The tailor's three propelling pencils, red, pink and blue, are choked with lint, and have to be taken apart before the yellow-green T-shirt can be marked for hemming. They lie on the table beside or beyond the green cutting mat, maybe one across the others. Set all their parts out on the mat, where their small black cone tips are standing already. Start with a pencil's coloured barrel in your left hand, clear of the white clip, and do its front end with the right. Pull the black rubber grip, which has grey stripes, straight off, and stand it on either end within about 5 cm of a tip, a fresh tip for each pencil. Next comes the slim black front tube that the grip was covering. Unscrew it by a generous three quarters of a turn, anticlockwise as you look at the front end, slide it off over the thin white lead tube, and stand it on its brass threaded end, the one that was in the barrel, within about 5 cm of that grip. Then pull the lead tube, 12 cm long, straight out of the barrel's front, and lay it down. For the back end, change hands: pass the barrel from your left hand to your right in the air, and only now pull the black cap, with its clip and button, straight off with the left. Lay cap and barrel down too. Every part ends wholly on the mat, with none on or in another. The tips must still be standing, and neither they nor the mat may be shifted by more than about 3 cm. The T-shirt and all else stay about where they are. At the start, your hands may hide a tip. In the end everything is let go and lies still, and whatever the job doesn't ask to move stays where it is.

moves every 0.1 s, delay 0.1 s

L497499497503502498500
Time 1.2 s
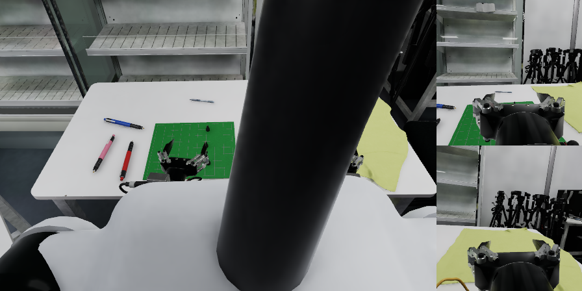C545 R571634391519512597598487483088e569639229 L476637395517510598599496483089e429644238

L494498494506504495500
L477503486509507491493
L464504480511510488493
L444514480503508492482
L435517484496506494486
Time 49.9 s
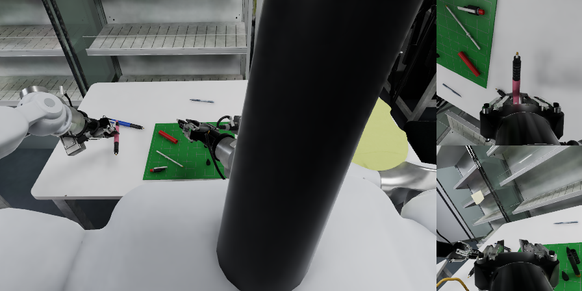C545 R467632413436518575573544553032e604620337 L412656423520579559416545468014e370572296

R489498489508497493500 L562481505485468461490
R491497492509497493500 L561482500482470462490
R490495498510497492500 L557481496479471464490
R491495504510497491500 L549483491476472466490
R492495510508498492500 L531487494483481477490
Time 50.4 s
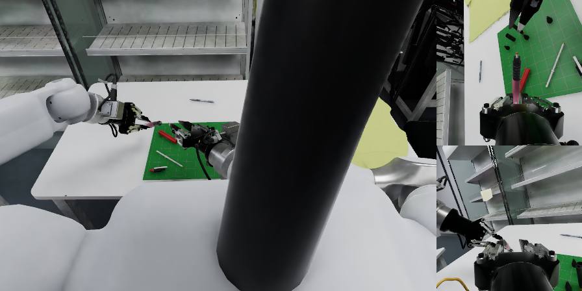C545 R462630409434514574574524562032e601619340 L442648424541574553495560420014e372574304

R492497513507499494500 L517492496490489487490e501509502
R495498508504499497500e495502502 L506496498495495494490e500507500
R499501503e499504498 L503497500
L501498501
L501498501
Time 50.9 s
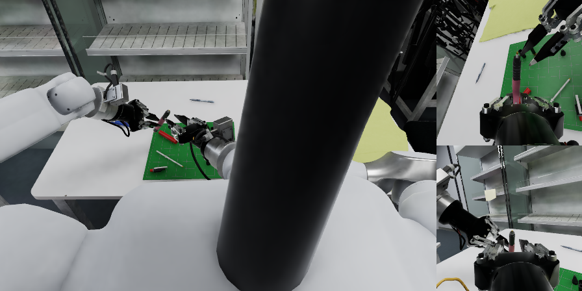C545 R459629412433512574575513565032e599618342 L449646422547573549517547413014e373577306

L501498501
L501498501
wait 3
R495502508
R489503516
R487502516500501500492
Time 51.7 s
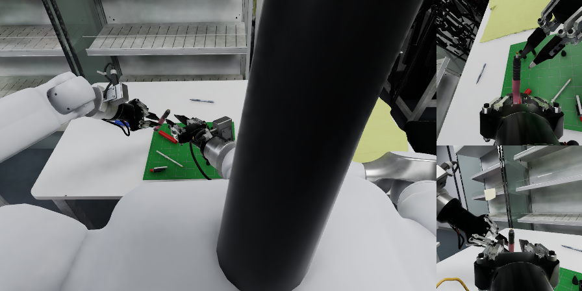C545 R458630414433512573575513565032e598618343 L449646422547573549517547414014e373577306

R490500514500501500493
R494500507500500500471
R498498503500500500474
R499498500500500500485
R499498500500500500488
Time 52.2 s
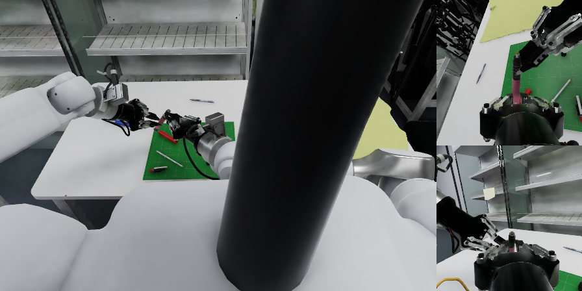C545 R455631418434513574575513565013e594619345 L449646422547573549517547414014e373577306

R499498500500500500488
R499498500500500500488
R501495499 L499501500
R503492497 L499502501
R508482492 L496506502
R512474488 L493510504
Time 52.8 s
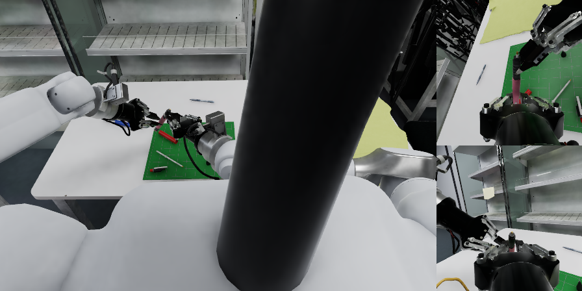C545 R456629418434514574575513564013e595618345 L450646422548573549516548414014e373577306

R512471487e514497493 L490512505
R511475489e512499493 L493511504
R507488493 L498506501
R502496497 L499503500
hold
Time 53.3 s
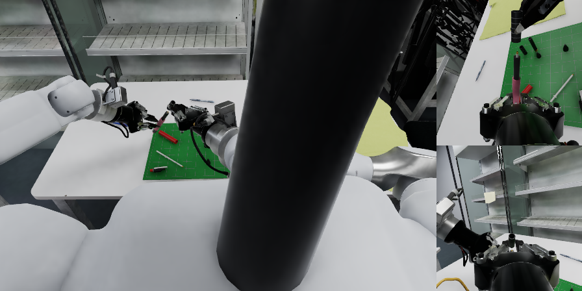C545 R461619414434512574575513565013e600616343 L447649424547573549517547414014e373578307

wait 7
R508510498495503496490
R517520497491505491490
R522538497486506486490
R526555501481508481490
R523562502479508480490
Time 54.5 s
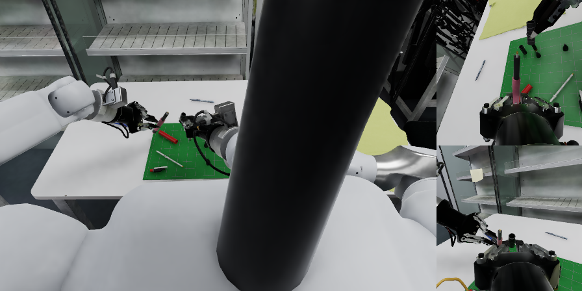C545 R469633413445537575582510556013e600616343 L447649424547573549517547414014e373578307

R519561503480507480490e477503513
R513552504486504486490
R507541505492503492490
R504531502496502496490
R499522499e500490507
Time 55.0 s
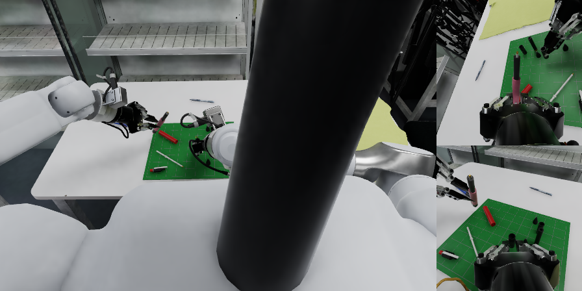C545 R477660414465567565588501547013e593617347 L447649424547573549517547414014e373578307

R498512500e502485510
R501505503
R501502502501500500516
R501501501500500500516
R500501501500500500512e501490506
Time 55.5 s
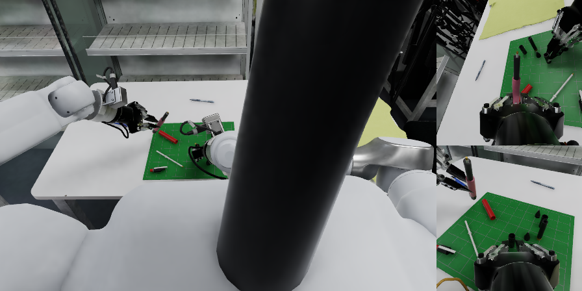C545 R477665414465568565588500547019e592614349 L447649424547573549517547414014e373578307

Re501491506
R501498503
hold
hold
hold
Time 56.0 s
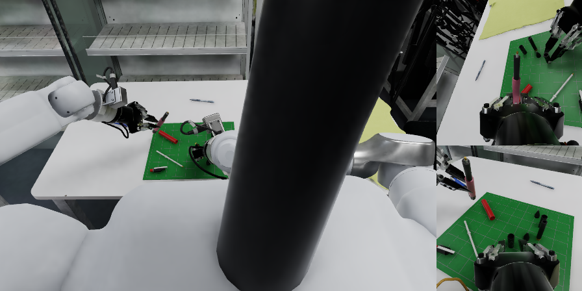C545 R477665414465568565588500547027e593612350 L447649424547573549517547414014e373578307

hold
hold
hold
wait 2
R502494496
R503487492
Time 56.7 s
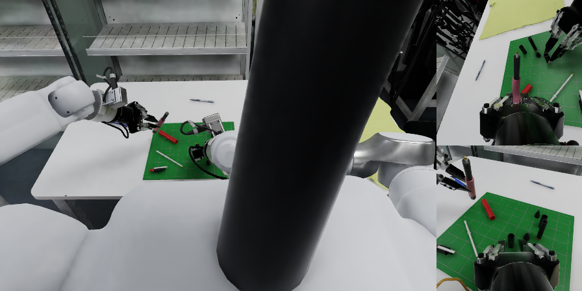C545 R477665414465568565588500547027e594612349 L447649424547573549517547414014e374577308

R508467490499500510500 L502500504500502509490
R512453489498501519500e540490480 L504500507500504517490
R520447497495503529500 L519492511499509525490
R517448499491502536500 L526490512497512531490
R522458509489502534500 L538485511496514530490
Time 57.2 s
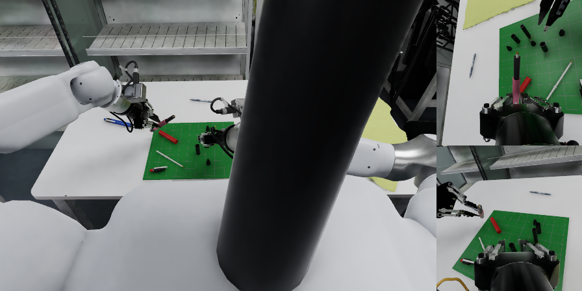C545 R483645411446558561584533543027e609608341 L449650426527586543495546411014e380574319

R518466510487501531500 L539486507495513528490
R511483515485500527500e512509477 L536487503493512526490
R502493518486499524500e499516488 L532488500492511523490
R489507519490500514500 L518491502495506514490
R480513520495501505500 L507495503498503507490
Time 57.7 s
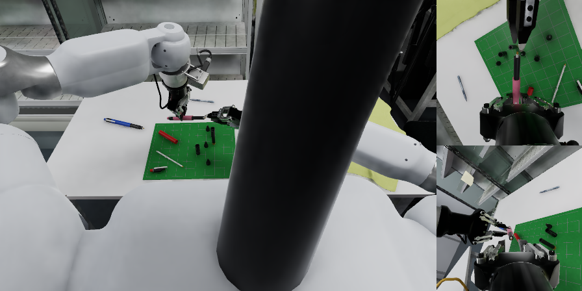C545 R487633417421538549555578529027e620609329 L466645428494596528459523412014e403561347

R479510512 L498498502
R487507509 L501498501
R494503505 L500498500e502489499
R497501501 Le502490499
L499497501
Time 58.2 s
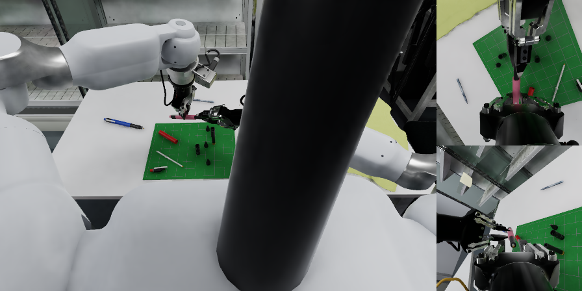C545 R480637422420537548553581526027e614614333 L467645428490596527457520412014e407558350

hold
hold
hold
hold
hold
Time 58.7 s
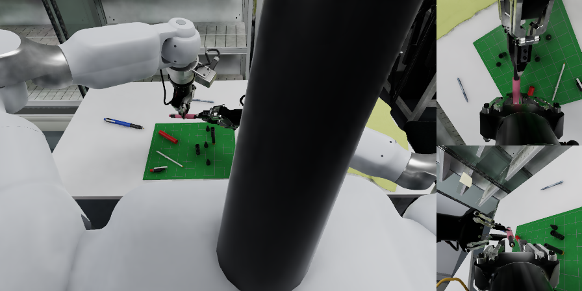C545 R480637422420537548553580526027e614614333 L467644428490596527457520412014e408557350

hold
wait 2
R499500499501499501494
R498500498502499502494
R499502499501500502474
R500503499500500501477
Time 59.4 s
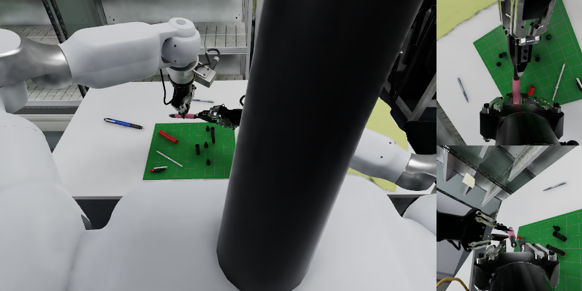C545 R479636422419535548552581528018e614614333 L467644429490596527457520412014e408557350

R500501499500500500488
R500500498500500500491
R500500499500500500490
R500500499500499501490
R500500499506497496490
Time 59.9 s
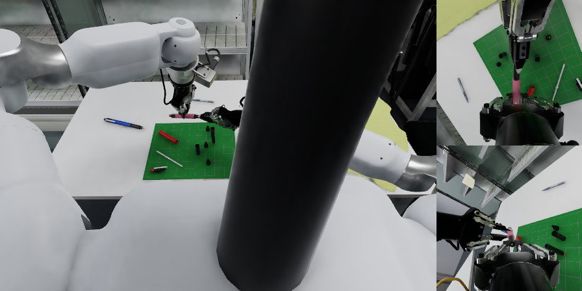C545 R480637422420535548552581528011e614614333 L467644428490596527457520412015e408557350

R500500499513494491490
R499500499526488483490 Le502489499
R500500499537483477490 Le503487499
R500499499541481474490
R500499499543481472490e504485506
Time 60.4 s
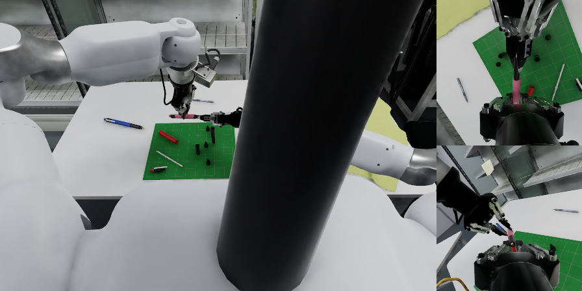C545 R480637422419535548559543568011e616609335 L467644428490596527457520412015e408554350

R499499499543481472490e503486506
R499500499543481473490
R499499499543480472490 Le503489499
R499499498543480472490 Le503488499
R499498499543480472490
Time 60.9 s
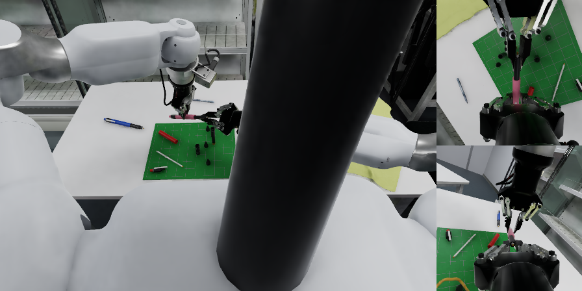C545 R480637421420535549528449582011e617599339 L467644428490596527457520412015e409553350

R499500498543480472490e501484506
R499500498543480472490e500487505
R499500498543481472490
R499499498543481472490
R499500497543480472490 Le503491499
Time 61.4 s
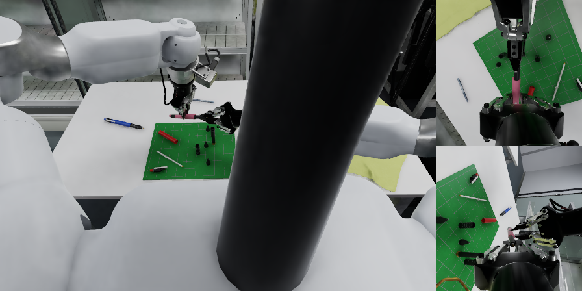C545 R480638422420535549468406514011e618590343 L467644428490596527457520412014e409551350

R499500498543480472490 Le503490499
R498500498544480472490e497486506 L498499501
R499500498543480472490e497487505
R499501498542481472490
R499501498543481472490
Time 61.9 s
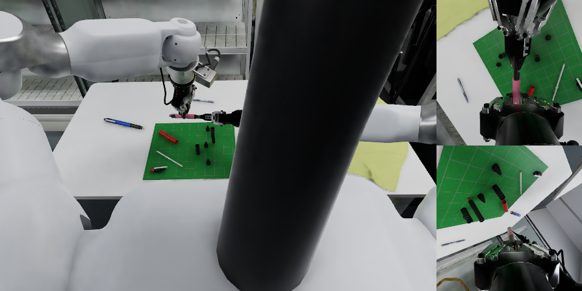C545 R481637422420534549441457432011e616580346 L467644428490596527457520412014e410549350

R499501498543480472490
R500501498543480471490
R500500499543481472490e495484505
R500501498541482473490e495487504 Le502493499
R500501498540483474490 Le502493499
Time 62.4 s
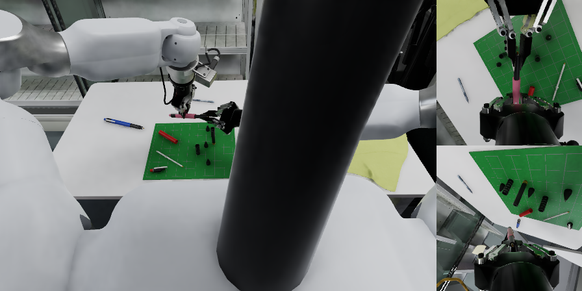C545 R481637422419534548472550418011e614570349 L467644428490596527457520412014e410549350

R500500499529487481490
R500501499518492488490 L502500499
R500501500509496494526 L502501499
R500501499502499498526 L502501499
R500501500500499499521 L501501498
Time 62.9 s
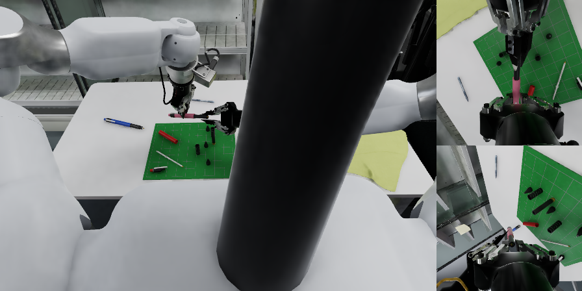C545 R481636422419534548500582442022e612565351 L466644429490596527457520412014e411548349

R499500500500499500506
hold
hold
hold
R500498500491499505500 L502502500498501494490
R500496499483497510500 L504504500495502489490
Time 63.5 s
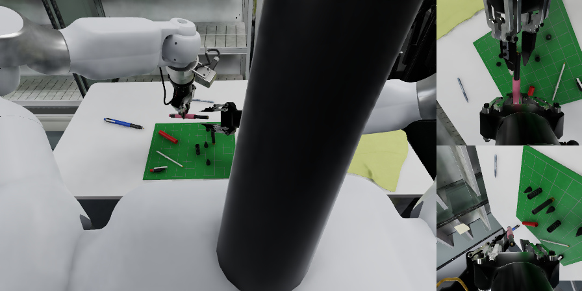C545 R480637421418534546500580440035e612565351 L467644428492596527456520412014e410548349

R502494503479498515500 L502505501493502485490
R503494504477500518500 L504506501493503484490
R504495503478504520500 L503506501492503484490
R503494504479508522500 L505505500491503483490
R502496500483509520500 L503504500492502485490
